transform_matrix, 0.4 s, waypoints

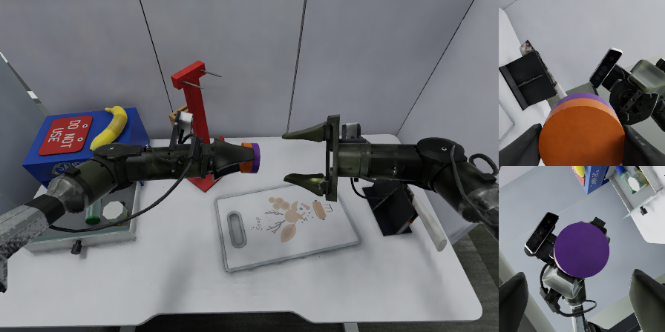R 302 -73 334, 23 95 -21, -51 -7 -86, 70. L 313 7 320, 20 -97 -16, -41 -23 88, 56. Camera -11 -10 699, 63 2 -78, 1 -100 -2
right matrix: 0.831 -0.507 0.227 0.302 -0.303 -0.071 0.950 -0.073 -0.466 -0.859 -0.213 0.334; gripper: 0.070
left matrix: 0.891 -0.409 0.198 0.313 0.108 -0.232 -0.967 0.007 0.442 0.882 -0.162 0.320; gripper: 0.056

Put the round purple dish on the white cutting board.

right matrix: 0.803 -0.562 0.201 0.301 -0.243 0.000 0.970 -0.064 -0.545 -0.827 -0.136 0.342
left matrix: 0.869 -0.464 0.173 0.310 0.101 -0.176 -0.979 -0.002 0.484 0.868 -0.106 0.343; gripper: 0.015
